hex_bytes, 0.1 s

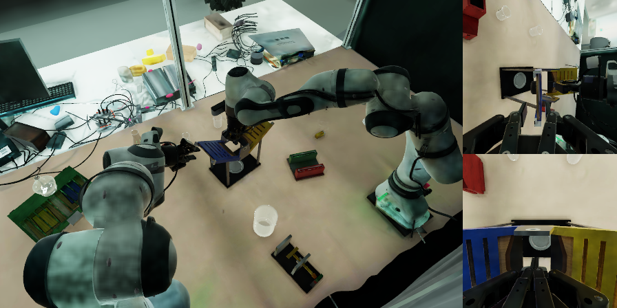R 14 962 788, -3 100 -4, 77 5 64, 0. L -142 873 660, 62 57 53, 44 -82 37, 35. Camera 1154, 0 80 60, 100 0 0

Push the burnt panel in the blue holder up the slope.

7FE7FE8B0800800800FFD7FE7FF88380B8048039D9
